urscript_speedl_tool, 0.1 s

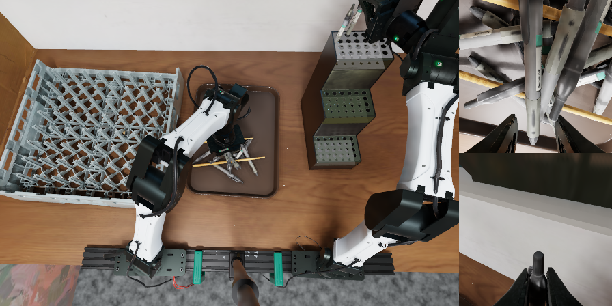R 285 460 508, -44 18 88, 89 0 45, 11. L -13 831 296, 6 98 -18, 96 -1 29, 26. Camera 906, -1 94 34, 100 1 0

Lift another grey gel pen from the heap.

speedl(in_tool([0.000, 0.000, 0.000, 0.00, 0.00, 0.00]), a=5) # right
rq_move(255) # right
speedl(in_tool([0.003, 0.006, -0.003, 0.00, 0.00, 0.00]), a=5) # left
rq_move(187) # left
